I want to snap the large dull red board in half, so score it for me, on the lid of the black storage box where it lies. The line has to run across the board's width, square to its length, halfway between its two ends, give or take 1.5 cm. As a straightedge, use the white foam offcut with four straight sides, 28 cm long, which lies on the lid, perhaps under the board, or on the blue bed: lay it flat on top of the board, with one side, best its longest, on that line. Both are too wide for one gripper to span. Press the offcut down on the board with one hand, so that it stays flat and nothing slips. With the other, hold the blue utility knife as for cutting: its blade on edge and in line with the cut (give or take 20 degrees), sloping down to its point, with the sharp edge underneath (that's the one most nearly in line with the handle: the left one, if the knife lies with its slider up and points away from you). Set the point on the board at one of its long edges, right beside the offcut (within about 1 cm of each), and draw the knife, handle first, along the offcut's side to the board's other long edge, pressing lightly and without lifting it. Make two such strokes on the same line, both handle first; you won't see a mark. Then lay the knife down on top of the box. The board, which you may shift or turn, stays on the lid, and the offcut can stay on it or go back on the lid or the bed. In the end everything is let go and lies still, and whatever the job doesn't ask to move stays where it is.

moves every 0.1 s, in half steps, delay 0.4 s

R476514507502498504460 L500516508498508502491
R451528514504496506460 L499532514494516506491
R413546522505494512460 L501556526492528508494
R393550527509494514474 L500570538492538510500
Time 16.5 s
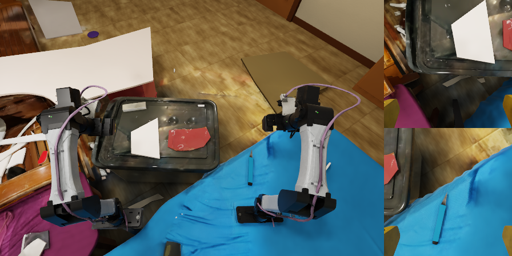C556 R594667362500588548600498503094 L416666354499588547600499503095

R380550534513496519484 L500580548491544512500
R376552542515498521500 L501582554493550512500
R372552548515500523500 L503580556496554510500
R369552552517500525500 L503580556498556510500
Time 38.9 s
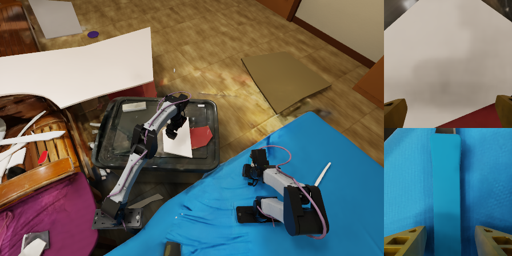C556 R585746342508593537598500481044 L487742400501600500542500591080

R500502496498500500479
R500502496498500500479
R500488496 L501500486
R500474496 L501500472
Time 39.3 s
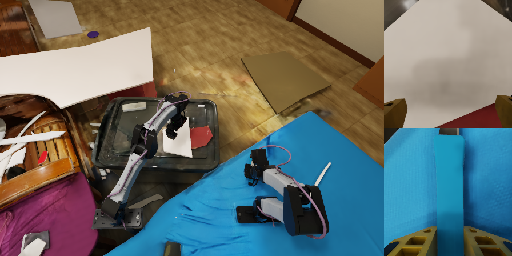C556 R584746343507592537598500481021 L487742400501600500542500591080

R500448490 L503496474
R498424490 L514466497510500494500
R496406496 L523446519518500491500
R496404490 L517446517516498491500
R474434501501506514490 L513454513512498493500
R449460518505510528490 L510460506510498494500
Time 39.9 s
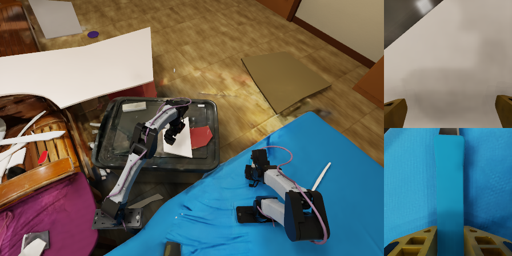C556 R585744340508593535598499481021 L485749394497600492542508590080

R416474548508514550490 L510466506508498496500
R392470575515520567490 L508476504506500496500
R371458606518524581490 L504490502
R354446623522524589490
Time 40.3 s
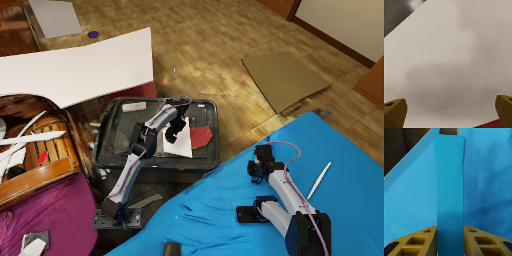C556 R582731341505592538598504480021 L486746396499600498542502591080

R345436633519524595490 L498504498
R341432636515520597490 L498504500
R341430634505514598490
R339424632501508598490
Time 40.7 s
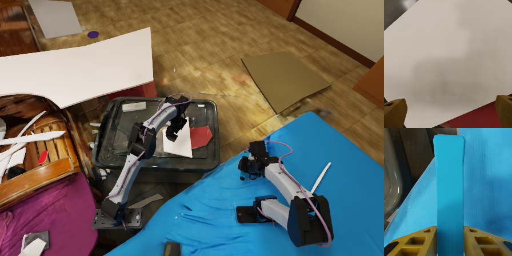C556 R570734346484592535592527471021 L487742396501600501542499591080

R337420630495502596490
R336416622489496594490
R336416618482488589490
R340418610476482587490
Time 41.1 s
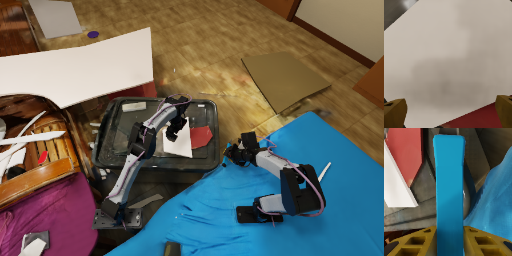C556 R549733361452580536569560459021 L487742396501600501542499591080

R364436587478480573490
R389456563481478559490
R428462531490482540490
R455462516499488526490
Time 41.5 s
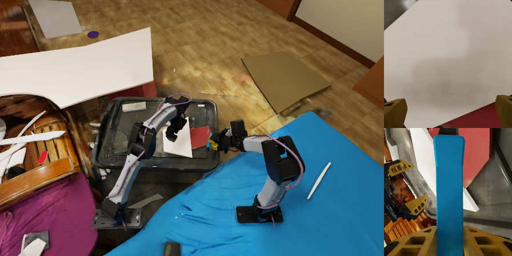C556 R525729381421556526537577448021 L487742396501600501542499591080

R474458509505492518490
R478460509509492512490
R480464509510494510490
R482468509510494508490
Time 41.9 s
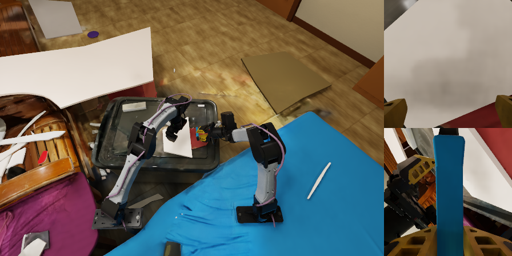C556 R514729388411542517525576441021 L487742396501600501542499591080

R484472509510494508490
R488480505508496504490
R494490504
hold
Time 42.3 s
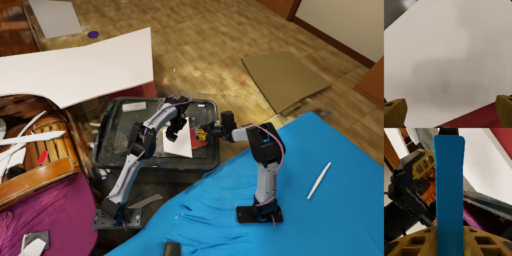C556 R512726388409538515522577441021 L487742396501600501542499591080

hold
hold
hold
R498512500 L500534500
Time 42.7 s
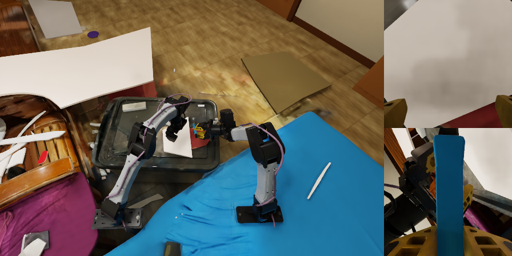C556 R510723389408535515522580444021 L487742396501600501542499591080

R496520500 L500566500
R494530500 L500576498
R494538500 L500570500
R494540500 L498566496496500504500
R494538500 L491576484490498506500
R494538500 L482592467481498511500
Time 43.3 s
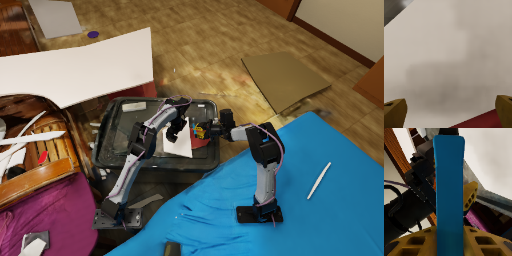C556 R510724389407535514522580445021 L487748395501600500542500591080

R494540500 L476598457477498513500
R498532500 L474596455477500513500
R502524500 L470608449473500515500
R504516500 L471606447473500515500
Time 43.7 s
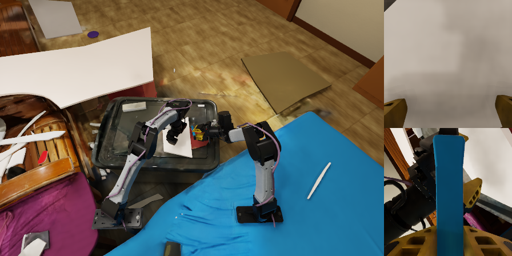C556 R509728389407535514522580445021 L487752396501600501542499591080

R504516500 L471604447475500515500
R506516498496504498490 L471604447475498515500
R506518496496504498490 L470604449475498515500
R504516494 L470604449473498515500
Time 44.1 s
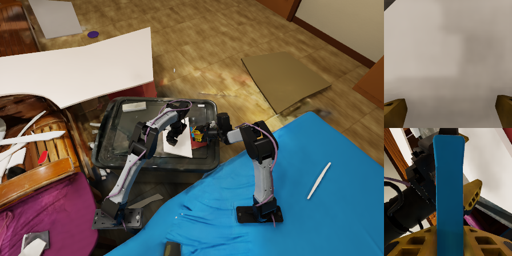C556 R507731389407534513522581445021 L487753396501600500542500591080

R504514496 L470604449473500515500
R502506498 L471604447473500515500
L473604447473500515500
L473604447473500515500
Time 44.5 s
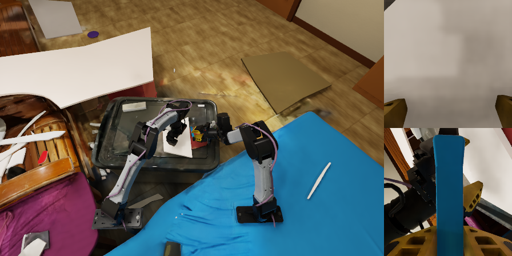C556 R508731389407535514521581445021 L487754396501600500542500591080

L470604449473498515500
R496498500 L470604449473498515500
R492498500 L470604449473498515500
R490500500 L473604447473500515500
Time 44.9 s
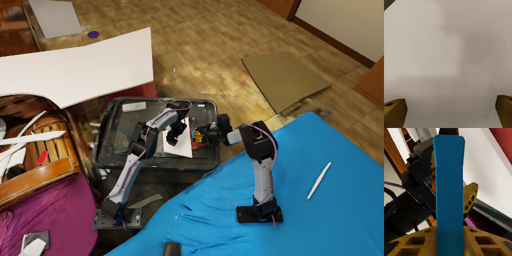C556 R508733389408535515521580444021 L487754396501600500542500591080

R488500499500496502490 L473604447473500515500
R490504500 L473604447473500515500
R494506502 L470604449473498515500
R494504504 L470604449473498515500
R494500504 L470604449473498515500
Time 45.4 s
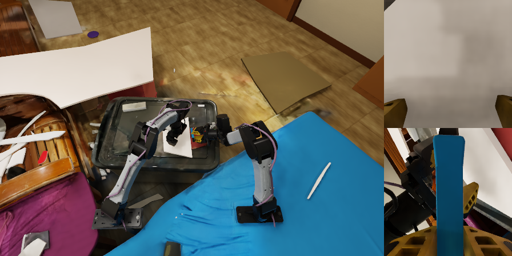C556 R507733388408535515521580443021 L487754396501600500542500591080

R500524494488502497490 L473604447473500515500
R507548480474504491490 L473604447473500515500
R511562473465506488490 L471604447473500515500
R516578463455508484490 L470604449473498515500
